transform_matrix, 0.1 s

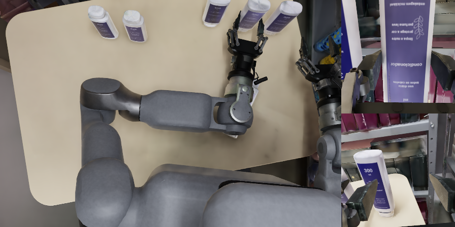R 452 -244 179, 96 18 -23, 17 -98 -4, 73. L 512 -72 135, 98 -8 -15, 9 100 3, 58. Camera 146 117 1045, 7 0 -100, 11 -99 0
right matrix: 0.237 0.175 0.956 0.452 0.006 -0.984 0.178 -0.244 0.972 -0.036 -0.234 0.179; gripper: 0.073
left matrix: -0.148 0.090 0.985 0.512 0.048 0.995 -0.084 -0.072 -0.988 0.035 -0.151 0.135; gripper: 0.058

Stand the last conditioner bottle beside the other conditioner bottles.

right matrix: 0.236 0.175 0.956 0.452 0.005 -0.984 0.179 -0.244 0.972 -0.037 -0.234 0.179
left matrix: -0.176 0.022 0.984 0.525 0.033 0.999 -0.016 -0.071 -0.984 0.029 -0.177 0.127; gripper: 0.017
